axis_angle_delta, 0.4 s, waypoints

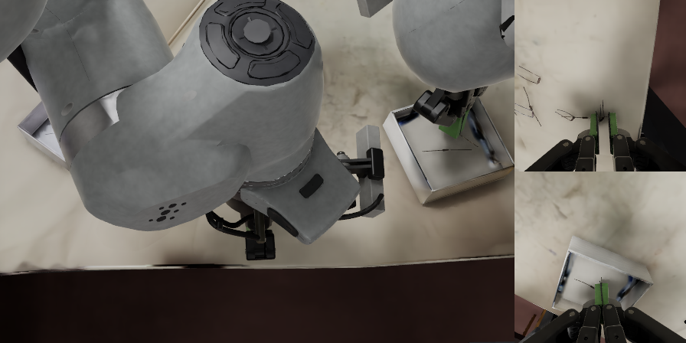R 304 -200 42, -18 -6 -98, 69 -72 -8, 1. L 207 11 16, 0 1 -100, -100 -3 0, 14. Camera -14 2 689, 38 1 -93, -1 -100 -2

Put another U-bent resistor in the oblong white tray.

right position: 0.0 -0.1 0.2; rotation: 0.56 -0.82 -0.12 0.6; gripper: 0.0
left position: 0.1 -0.3 -0.4; rotation: -1.00 0.00 0.05 0.5; gripper: 1.5
